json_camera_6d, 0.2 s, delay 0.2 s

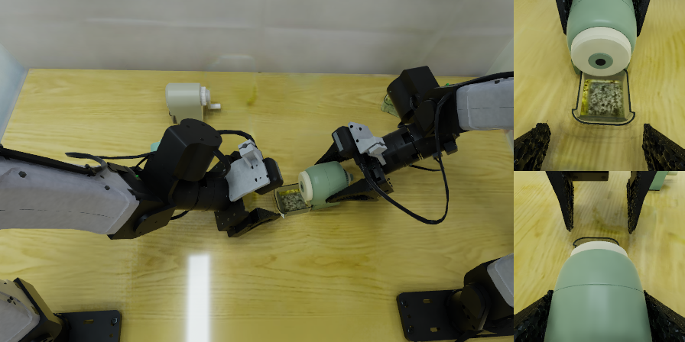R 117 17 600, -84 41 36, -23 -86 45, 63. L 16 42 602, 77 10 63, 25 86 -45, 73. Camera 590, 3 -46 -89
{"right": {"position": [0.117, 0.017, 0.600], "rotation": [-0.498, -0.298, -0.815, -0.229, -0.861, 0.455], "gripper": 0.063}, "left": {"position": [0.016, 0.042, 0.602], "rotation": [0.585, -0.499, -0.639, 0.248, 0.860, -0.446], "gripper": 0.073}}

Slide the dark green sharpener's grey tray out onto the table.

{"right": {"position": [0.153, 0.002, 0.597], "rotation": [-0.501, -0.324, -0.802, -0.158, -0.878, 0.453], "gripper": 0.052}, "left": {"position": [-0.055, -0.002, 0.555], "rotation": [0.616, -0.417, -0.669, 0.058, 0.870, -0.489], "gripper": 0.073}}
